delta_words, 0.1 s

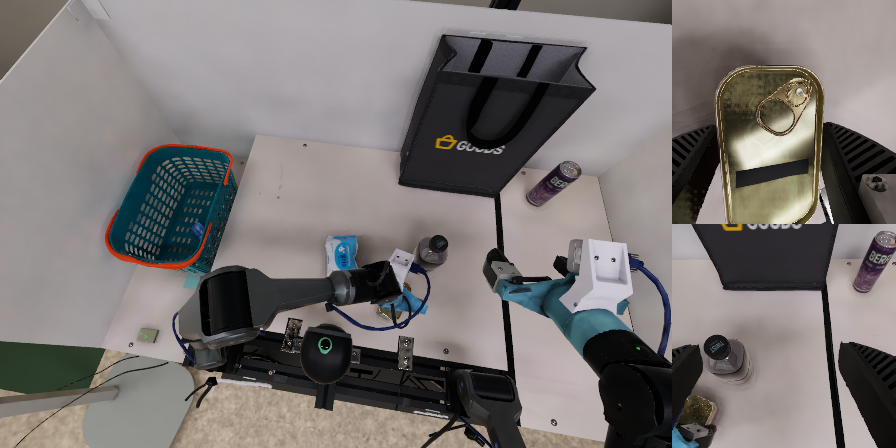R 319 484 154, 8 65 76, 99 2 -12, 94. L 143 767 143, 27 96 6, 86 -22 -46, 63. Camera 947, 0 91 42, 100 0 0

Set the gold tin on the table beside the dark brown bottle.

R right 0 open 1 L left 1 away 1 tipaway 0 open 19
